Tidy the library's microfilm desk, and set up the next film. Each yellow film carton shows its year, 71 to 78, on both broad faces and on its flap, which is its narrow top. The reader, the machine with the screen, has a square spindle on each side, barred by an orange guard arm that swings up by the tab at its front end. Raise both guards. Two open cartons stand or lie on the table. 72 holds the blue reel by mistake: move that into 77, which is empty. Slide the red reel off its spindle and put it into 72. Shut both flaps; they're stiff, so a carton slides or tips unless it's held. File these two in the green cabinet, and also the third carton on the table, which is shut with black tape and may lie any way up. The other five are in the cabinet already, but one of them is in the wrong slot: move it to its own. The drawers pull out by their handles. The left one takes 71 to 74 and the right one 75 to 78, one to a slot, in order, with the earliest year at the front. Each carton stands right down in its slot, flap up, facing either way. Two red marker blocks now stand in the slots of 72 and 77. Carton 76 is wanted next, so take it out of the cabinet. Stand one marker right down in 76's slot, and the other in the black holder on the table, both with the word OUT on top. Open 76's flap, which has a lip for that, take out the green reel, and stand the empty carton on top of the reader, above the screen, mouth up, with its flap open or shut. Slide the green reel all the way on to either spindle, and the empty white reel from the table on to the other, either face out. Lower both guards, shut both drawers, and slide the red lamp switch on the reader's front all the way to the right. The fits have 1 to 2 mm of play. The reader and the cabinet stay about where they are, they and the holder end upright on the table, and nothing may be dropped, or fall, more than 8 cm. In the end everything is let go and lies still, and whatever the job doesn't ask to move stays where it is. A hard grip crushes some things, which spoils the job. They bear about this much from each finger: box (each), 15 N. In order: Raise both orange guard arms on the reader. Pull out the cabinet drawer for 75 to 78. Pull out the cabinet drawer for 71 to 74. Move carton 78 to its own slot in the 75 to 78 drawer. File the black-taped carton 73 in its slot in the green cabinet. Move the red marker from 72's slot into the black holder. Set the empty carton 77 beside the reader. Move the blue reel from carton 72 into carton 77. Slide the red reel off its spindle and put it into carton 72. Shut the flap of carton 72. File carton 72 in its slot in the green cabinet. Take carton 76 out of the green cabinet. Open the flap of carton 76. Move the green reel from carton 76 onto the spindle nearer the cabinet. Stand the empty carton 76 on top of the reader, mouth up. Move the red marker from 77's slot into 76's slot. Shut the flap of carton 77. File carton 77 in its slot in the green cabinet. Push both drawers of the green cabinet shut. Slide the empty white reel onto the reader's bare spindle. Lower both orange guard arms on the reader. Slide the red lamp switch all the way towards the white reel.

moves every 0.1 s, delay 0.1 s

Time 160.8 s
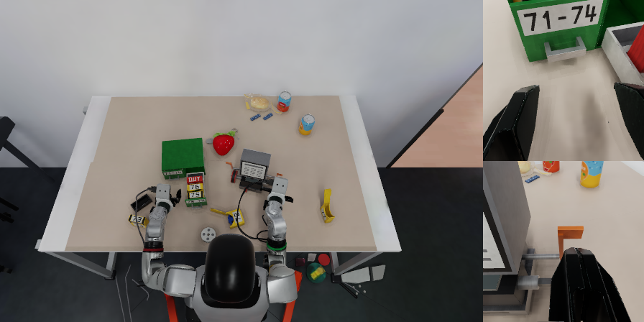C559 R541747378523534591597500475000e534753302 L435766378510546588599499489058e433747294

L494498510500500501500
L494498510
L495498509
L495497506
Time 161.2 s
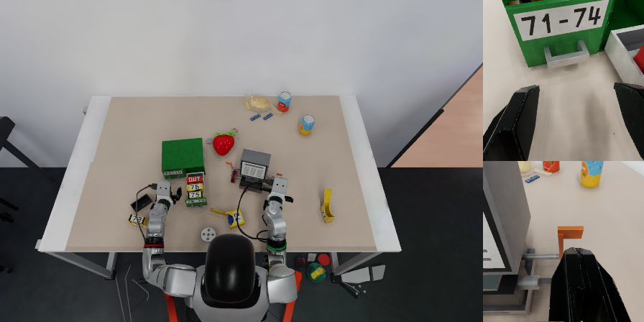C559 R541747378523534591597500475000e534753302 L435767381511547588599499488058e433747296

L495495504
L496495503
L496494502
L495494502
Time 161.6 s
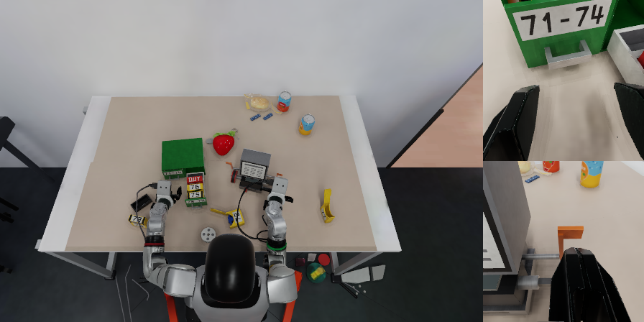C559 R541747378523534591597500475000e534753302 L435768382511547587599499488058e433746297

L496494502
L496494502
L496496502
L498498501
hold
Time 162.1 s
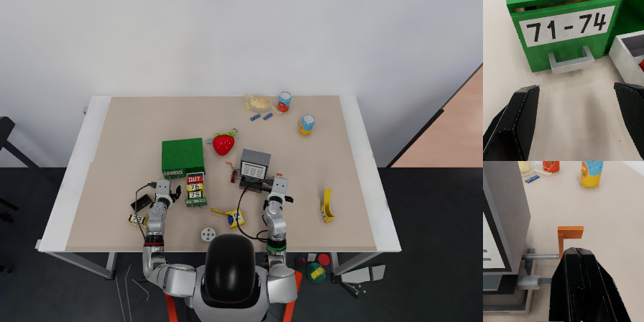C559 R541747378523534591597500475000e534753302 L435767383510546588599500489058e433746298

hold
hold
L500501505
L500502511
L500503509
